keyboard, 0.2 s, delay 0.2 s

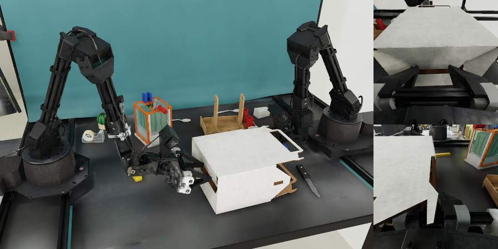R 170 580 861, -96 15 -23, -24 0 97, 2. L 50 564 730, 92 27 27, 28 -1 -96, 60. Camera 627, 0 49 87, 100 0 0

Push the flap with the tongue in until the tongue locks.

R> x2 L> a13 r3 s4
